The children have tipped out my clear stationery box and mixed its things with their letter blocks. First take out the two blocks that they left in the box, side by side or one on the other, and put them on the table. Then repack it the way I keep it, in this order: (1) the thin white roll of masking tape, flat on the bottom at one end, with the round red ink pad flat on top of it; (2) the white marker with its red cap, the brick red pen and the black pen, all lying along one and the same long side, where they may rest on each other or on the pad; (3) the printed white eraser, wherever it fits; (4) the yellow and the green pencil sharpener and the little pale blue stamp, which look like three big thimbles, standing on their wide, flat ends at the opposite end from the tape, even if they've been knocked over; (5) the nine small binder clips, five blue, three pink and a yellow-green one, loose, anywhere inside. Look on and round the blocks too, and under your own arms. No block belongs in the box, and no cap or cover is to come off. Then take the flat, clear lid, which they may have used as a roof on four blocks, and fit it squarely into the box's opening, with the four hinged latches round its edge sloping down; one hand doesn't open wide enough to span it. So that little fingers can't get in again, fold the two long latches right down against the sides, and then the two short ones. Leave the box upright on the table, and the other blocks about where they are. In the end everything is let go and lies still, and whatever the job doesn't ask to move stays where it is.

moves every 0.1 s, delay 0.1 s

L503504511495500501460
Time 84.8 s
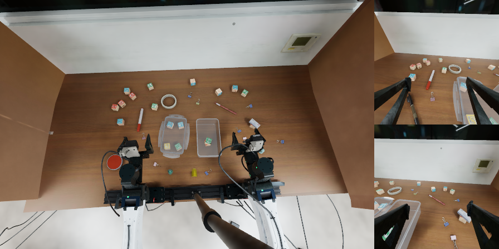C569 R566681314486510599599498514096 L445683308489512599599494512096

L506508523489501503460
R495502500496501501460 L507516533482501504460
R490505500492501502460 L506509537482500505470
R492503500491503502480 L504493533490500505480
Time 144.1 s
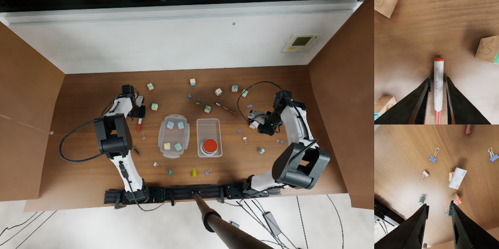C569 R594699323499600500551500586035 L433728354501599517600500495016

L499461507503500501493
L498437509504500501493
L497416515508500502493
L496424523513500502490
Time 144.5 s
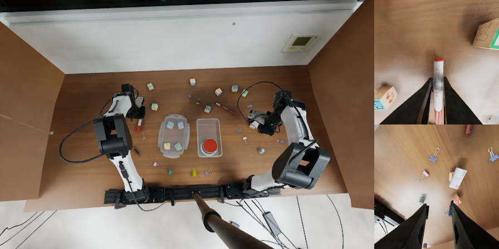C569 R594699323499600500551500586035 L434723350502600507600498495016

L500421521514501503490
L507422510509501503490
L520436501507500504490
L529449500510500505490
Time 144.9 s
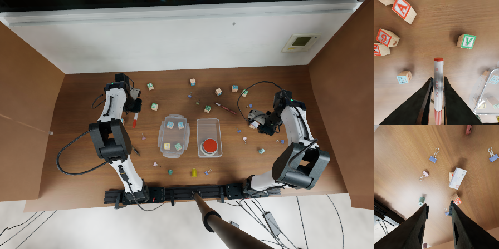C569 R594699323499600500551500586035 L434705351502599510600499495016

L537463492507499506490
L526476489504498505490
L525484487503497506490
L528487485503497507490
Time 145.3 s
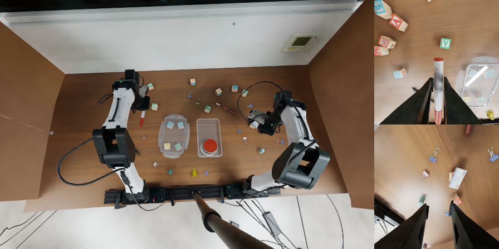C569 R594699323499600500551500586035 L447698349500599513600501494016

L533484485505497507490
L526482491507497506490
L525481492507496506490
L527483490507496506490
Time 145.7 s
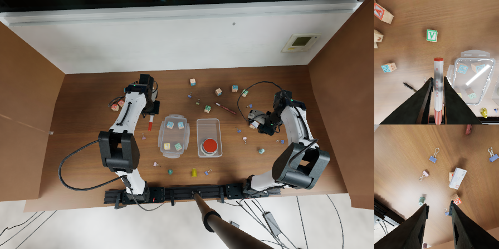C569 R594699323499600500551500586035 L458698343496599512600504495016

L532484487506496507490
L526484491506497505490
L524483492507496505490
L526484489506496506490
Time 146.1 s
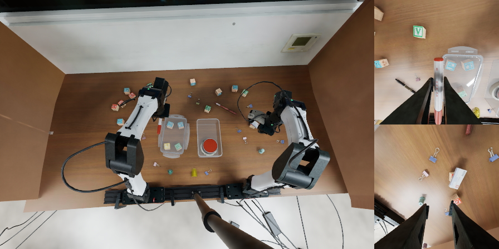C569 R594699323499600500551500586035 L469698340493599513600508495016

L532483486506496506490
L526483490507497505490
L525482492508495504490
L527480492508495504490
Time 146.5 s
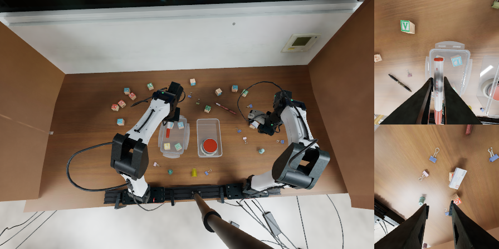C569 R594699323499600500551500586035 L480697335489599513599511496016

L533479491508495505490
L529479497509497503490
L530480500510496503490
L531485497508496504490
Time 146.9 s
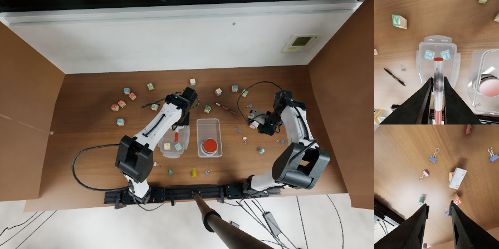C569 R594699323499600500551500586035 L491695330486598514599515498016

L537487494507496505490
L530489497507497504490
L530489498507496503490
L532488496507496504490
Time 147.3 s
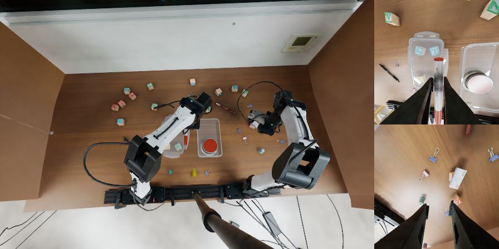C569 R594699323499600500551500586035 L502695325482597514598518499016

L538488495507496504490
L532490496507497503490
L529499498507497502490
L528507498507497502490
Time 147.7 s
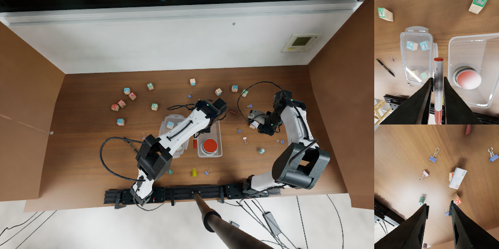C569 R594699323499600500551500586035 L513695321479597514598522501016

L530512498507497503490
L522521498505498504490
L512527502505499503490
L503531505505499503490
